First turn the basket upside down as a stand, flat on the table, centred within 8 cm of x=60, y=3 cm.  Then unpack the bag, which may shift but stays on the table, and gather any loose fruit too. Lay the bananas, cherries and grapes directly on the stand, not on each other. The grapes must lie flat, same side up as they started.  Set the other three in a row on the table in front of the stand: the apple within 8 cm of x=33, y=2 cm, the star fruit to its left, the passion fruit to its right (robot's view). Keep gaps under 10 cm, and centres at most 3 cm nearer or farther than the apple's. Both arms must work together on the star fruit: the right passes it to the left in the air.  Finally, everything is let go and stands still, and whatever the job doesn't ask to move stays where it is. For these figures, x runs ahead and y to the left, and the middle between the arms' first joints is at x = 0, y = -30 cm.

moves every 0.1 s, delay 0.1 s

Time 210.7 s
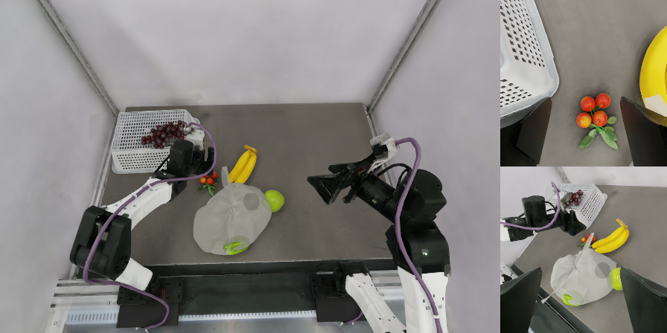C561 R543640327435514575572543555087 L460714380523554581597498474076

L510509497503503499500
L507509495
L506507494
L505505494
L505506494
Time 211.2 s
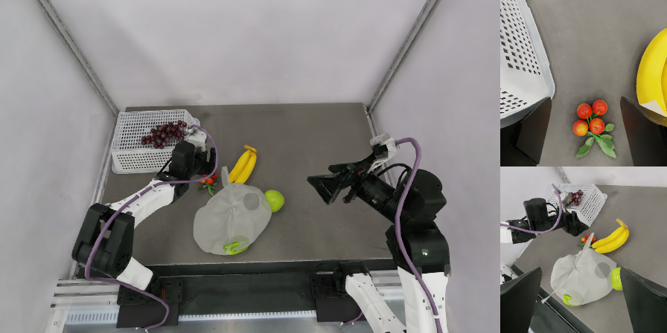C561 R543640327435514575572543555087 L461714381524551583596498473076

L505507493
L504507493
L504507493
L504507493
L504507493
L504507493
L504507493
L504506493
L504502496
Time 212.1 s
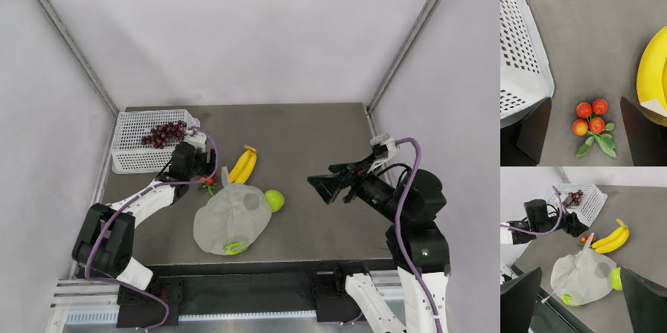C561 R543640327435514575572543555087 L462716379524552582596498472076

L503499499
L502497500
L501498500
L501498499
L501498499
L501498499
hold
L501499499
L501498499
L501498500
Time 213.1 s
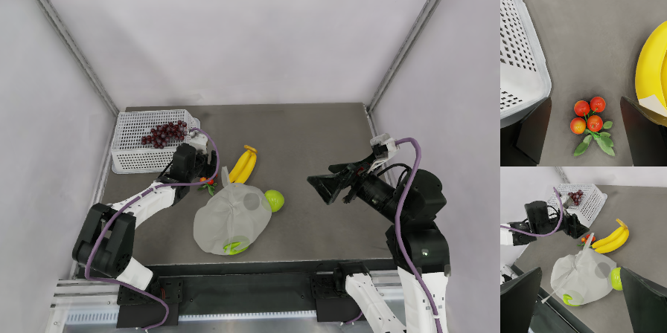C561 R543640327435514575572543555087 L462716379525551582596499472076

L501498500
L501497500
L502502500500500500500
L503506500498500500500
L504517499495500500500
L504528498492500500500
L504539497490499501500
L504543496489499501500
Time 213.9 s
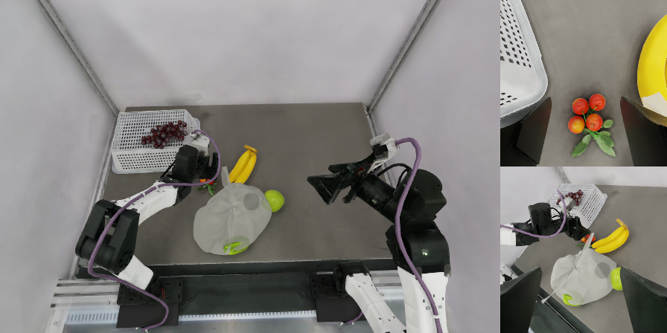C561 R543640327435514575572543555087 L463723378524557579596499471076

L504538496490499501500
L502533496491498500500
L501522498494498500500
L502514499496498499500
L502507500497498498500
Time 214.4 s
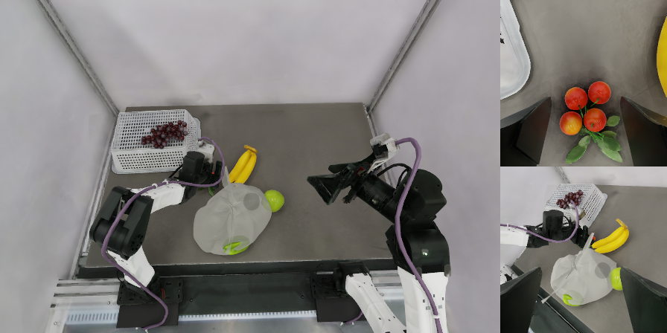C561 R543640327435514575572543555087 L463736376522566572596499471076

L502504501498498498500
L502501502499498498460
L502501502499498498460
L502500502499498498460
L502500502499499498460
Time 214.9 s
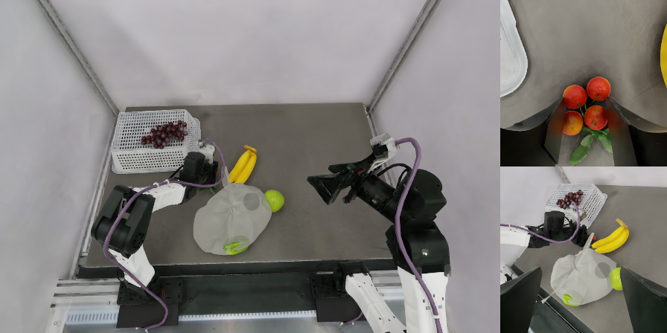C561 R543640327435514575572543555087 L463737376522566572596499472043

L502500502499499498460
L502500502499499498460
L502501502499499498460
L502497502
L502493503501499498490
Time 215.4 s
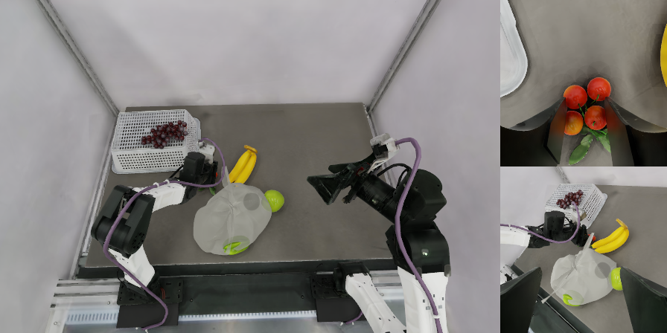C561 R543640327435514575572543555087 L463737376522566571596499472040

L502479505504499497490
L503466507508500496490
L502445510512499494490
L502426513517499493463
L497412520519497492500
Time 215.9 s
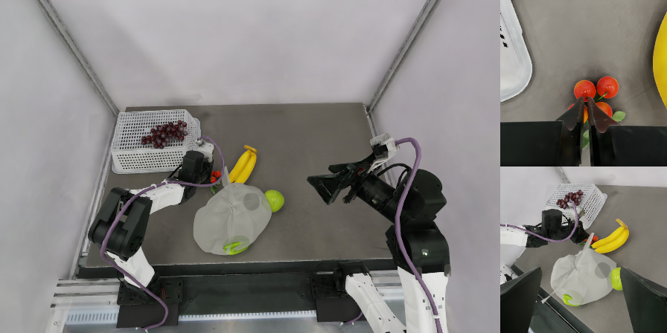C561 R543640327435514575572543555087 L463731377523562575596498472002

L492407526518495492500
L483409538515491493500
L500500500500500500500
L500500500500500500500
L503519487496502502500
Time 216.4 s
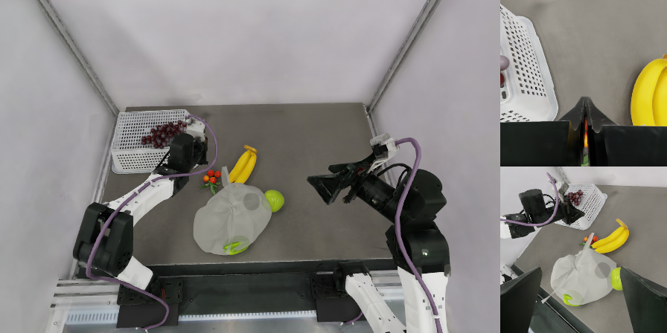C561 R543640327435514575572543555087 L462708386524545586597497474000

L502501497
L501491503
L501491503
L501491503
L501491503
L501491503
L501491503
L501491503
L501491503
L501492503
L501492503
L500493502
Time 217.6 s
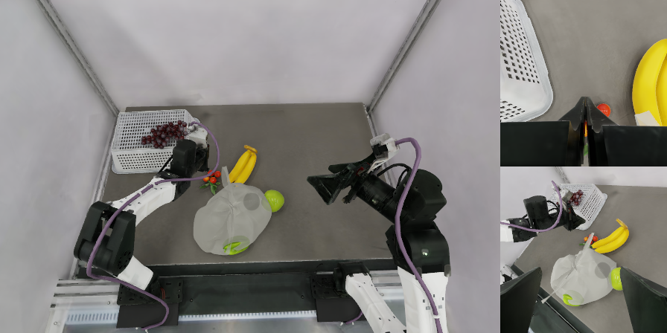C561 R543640327435514575572543555087 L463712383525548584596497473000

L500495501
L500495501
L500495501
L500495501
L500495501
L500495501
L500496501
L500497500
L499498500
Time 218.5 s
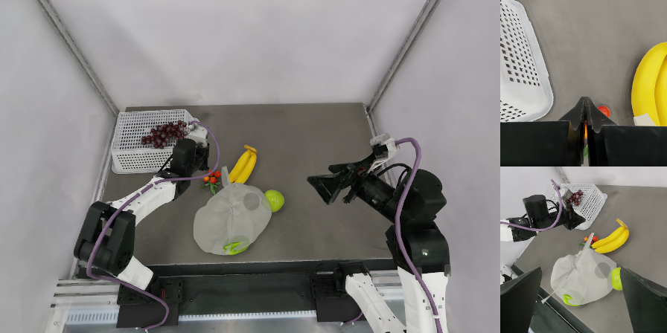C561 R543640327435514575572543555087 L463711384525548584596497473000

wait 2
L501501499498502502540
L502503499495505504540
L505508497490510509540
L507516494485516513540
L508525488481520516536
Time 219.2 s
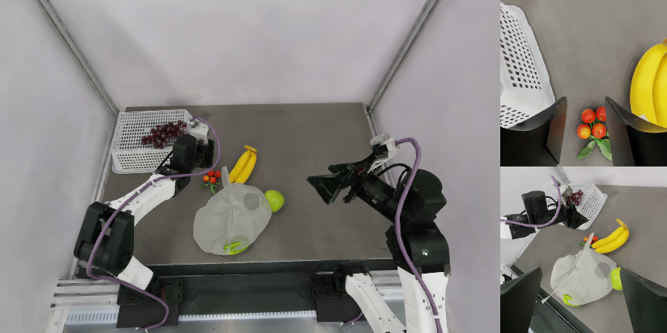C561 R543640327435514575572543555087 L464707385527549583595500470048

L507536481476523517523
L504539477477520515500
L502534477479517512500
L499528480485512508500
L498523485489508505500
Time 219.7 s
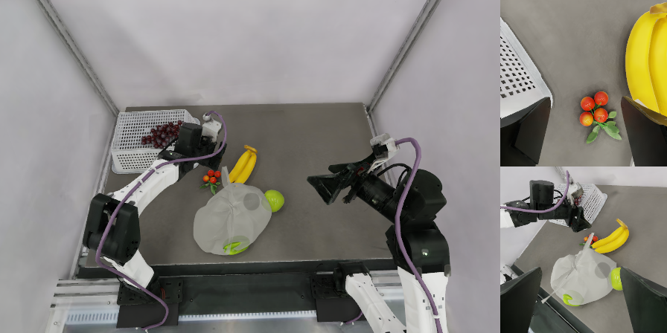C561 R543640327435514575572543555087 L467711383533567567586506450077

L498519489492505503500
L498517493493503502500
L498516495494502501500
L498514496495501501500
L498514497495501500500
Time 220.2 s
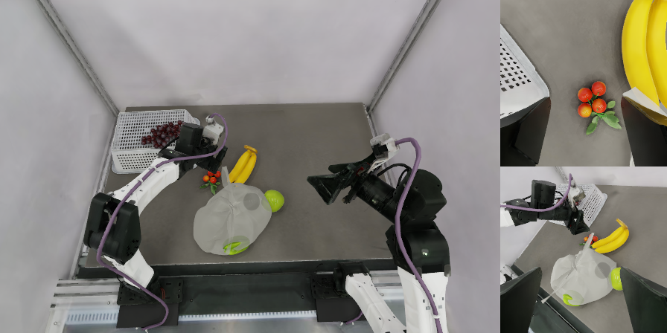C561 R543640327435514575572543555087 L467712380534571562584507446077

L498514497495501500500
L498514497495501500500
L498514497496501501500
L498514497496501501500
L498513497496501501500
L498511497496501500500
L498511497496501500500
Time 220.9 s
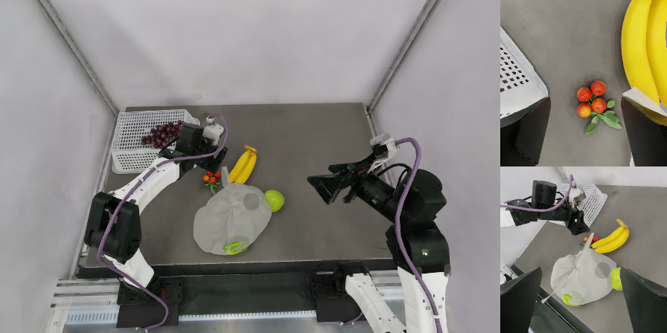C561 R543640327435514575572543555087 L467713380535571561584506446077

L498511498497500500500
L498511498497500501500
L498510498497500501500
L498510498497500501500
L498510498497500501500
L498511498497500501500
L498510498497500501500
L498510498
L498507498
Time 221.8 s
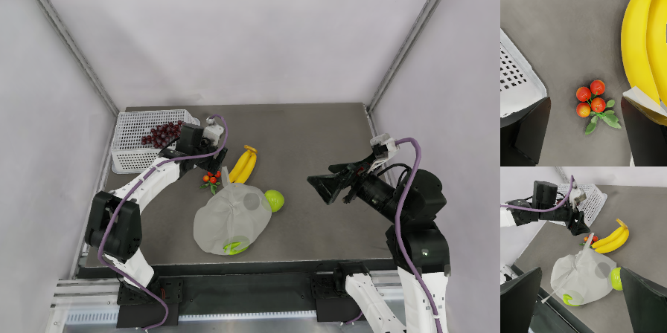C561 R543640327435514575572543555087 L467714380535572560583505445077

L498506498
L498506498
L498511498497500500500
L498515498496500501500
L498526498493499501500
L499534497491498501500
L498544495488498502500
L498548494487498502500
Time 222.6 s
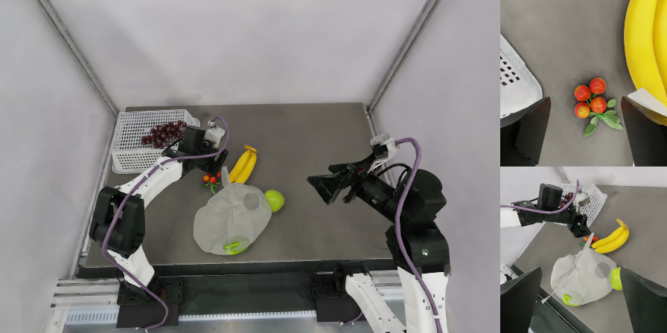C561 R543640327435514575572543555087 L467723379533577555583504445077

L497547493487497502500
L497543492488497502500
L498533493491497501500
L499525494493498500500
L499516496495498500500
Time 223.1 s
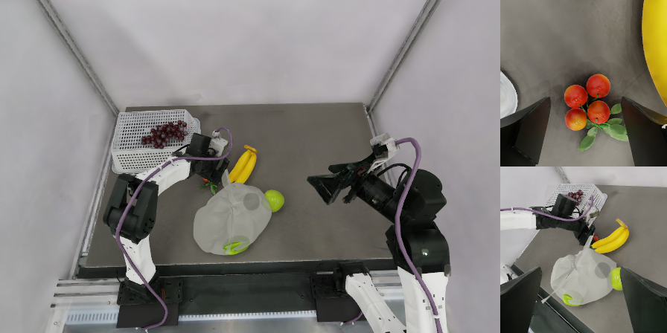C561 R543640327435514575572543555087 L466737377529585545584500445077

L499512497496498499500
L500508498497498499500
L500505498498498499500
L500503499498498499500
L500503499498498498500
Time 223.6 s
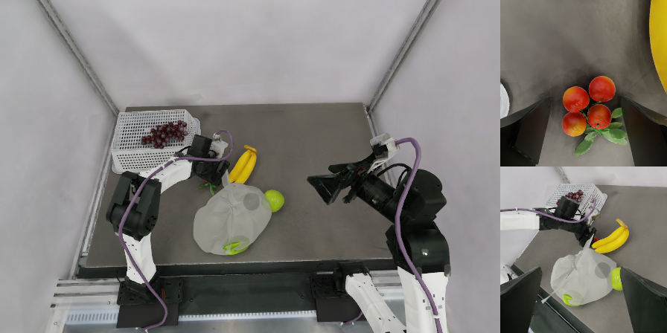C561 R543640327435514575572543555087 L466740376528586543584499446077

L500503499498498498500
L500503498498498499500
L500503498498498499500
L500503498498498499500
L500503498498498499500
L500503498498498499500
L500503498498498499500
L500503498
L500503499
L500503498
L500503498
L500503498
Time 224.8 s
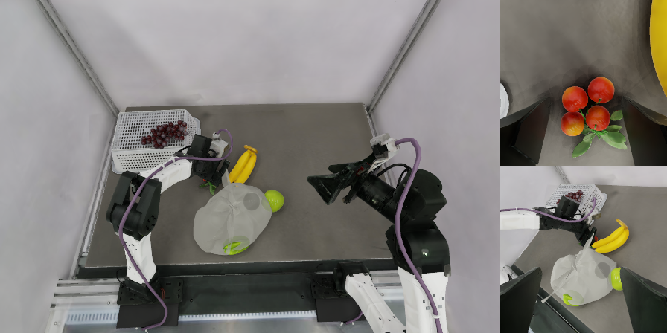C561 R543640327435514575572543555087 L466740377528586543585498447077

L499503498
L499503498
L499503497
L499503498
L499503498
L499503498
L499503498
L499503497
L499503498
L499503497499500500460
L499503498499500500460
L500503497499500500460
L500503497499501500460
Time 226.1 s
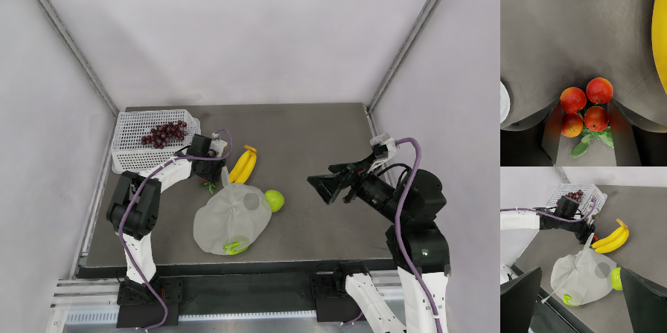C561 R543640327435514575572543555087 L466740377528586543585498447046

L501503497499501500460
L501503496499501500460
L501503496
L501500497
L501497498500501500490
L502487501503501499490
L503477503506502498490
L504458506510502497490
L504439510515502495490
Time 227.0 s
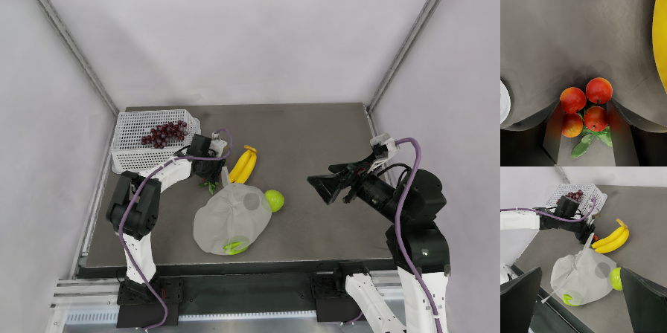C561 R543640327435514575572543555087 L466740377528586543585498447045

L502417516520501494490
L500404521524499493490
L491401528524495493490
L483404533522491493490
L470414541519485494490
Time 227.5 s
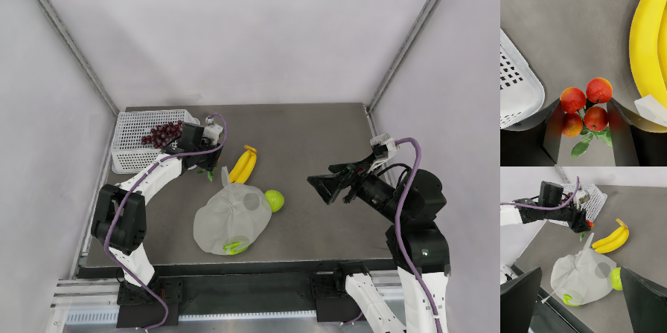C561 R543640327435514575572543555087 L466716383533574559586502449045

L460421545516481495490
L449433549513476496490
L443444552510474497490
L435463554506471497490
L430482552502470497490
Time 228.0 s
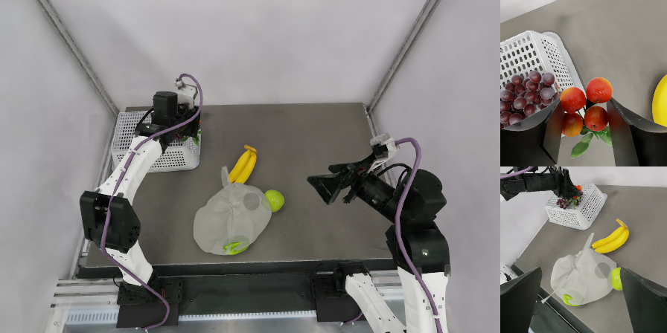C561 R543640327435514575572543555087 L447686406519556581597503475045

L425494546499470497490
L423496542500470497490
L424502537499471498490
L425509532499472498490
L436519524497476499490
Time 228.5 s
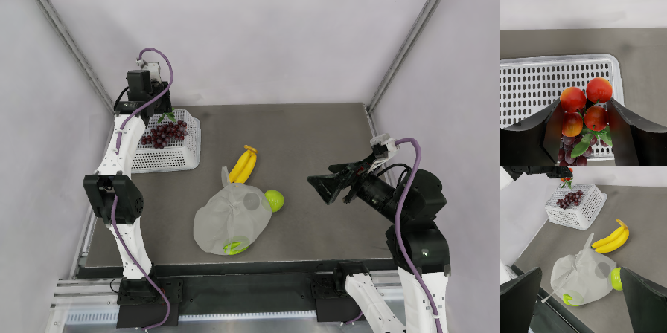C561 R543640327435514575572543555087 L421686422495556582600498507045

L445527517496479499490
L461523510496485500490
L473515506498489500490
L485502503500493501490
L492492501502495502490
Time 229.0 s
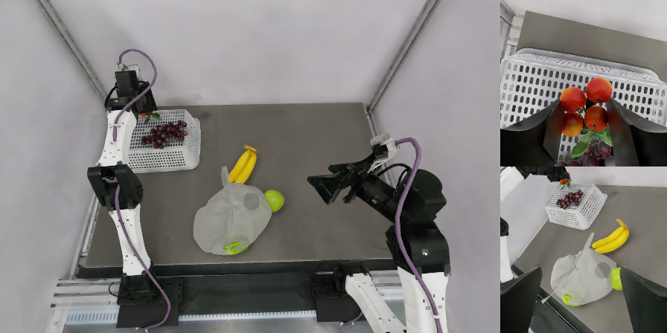C561 R543640327435514575572543555087 L402699428481563575596497527045

L495487502503496503490
L496488502503497503490
L496490502503497503490
L497491502503497502490
L497492501503497502490
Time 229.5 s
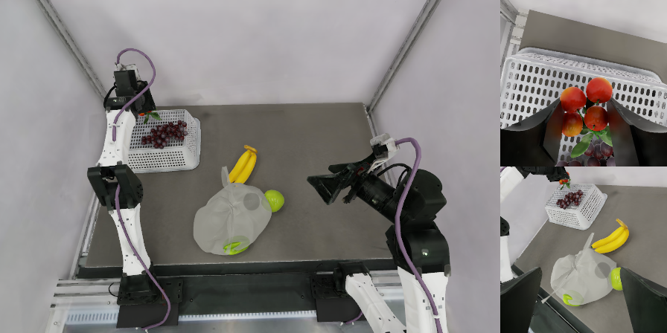C561 R543640327435514575572543555087 L402697428480562576596496528045

L497492501503498502490
L497493501502498503490
L497493501502498503490
L497493501502498503490
L497493501502498503490
L497493501502498503490
L497493501502498503490
L498493501503498503490
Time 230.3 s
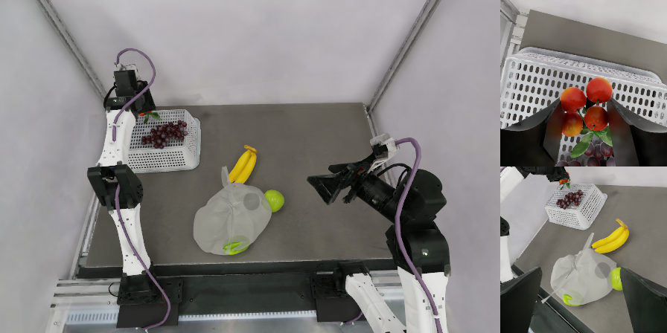C561 R543640327435514575572543555087 L402697428479562575596497529045

L499493502502499502490
L500494502
L500494501
L501494501
L502493501
L502494501
L502494501
L502493501
L502494501
L502493501
L502497502
L502501503
L502509505500501501490
L503518507498501501490
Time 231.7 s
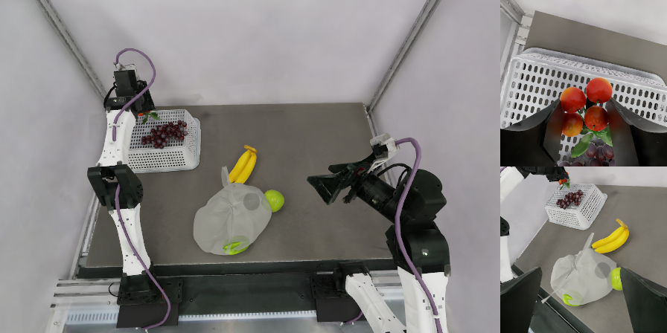C561 R543640327435514575572543555087 L401697428477562575595498531045

L503530507496501502490
L503539508494502502490
L502536506494502501490
L502529505496502501490
L502517505498502501490
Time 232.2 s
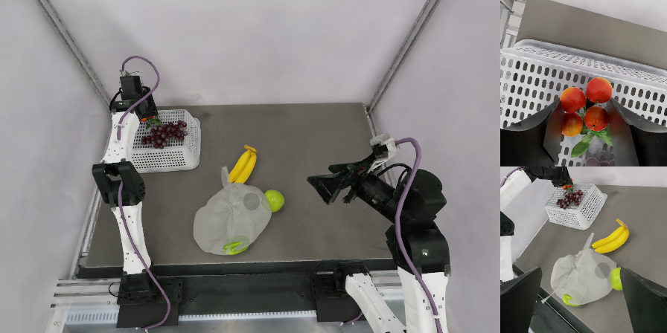C561 R543640327435514575572543555087 L400708430477567571595500531045

L503512504
L502512504
L503513503498502501490
L502513503498502501523
L503513503498502501523
L503513502498502501522
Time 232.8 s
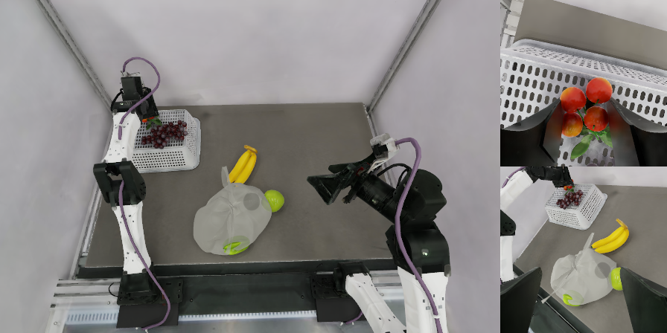C561 R543640327435514575572543555087 L400710430477567571595500531055

L503508502
L503503502
L502502501
L502502501
L502499502
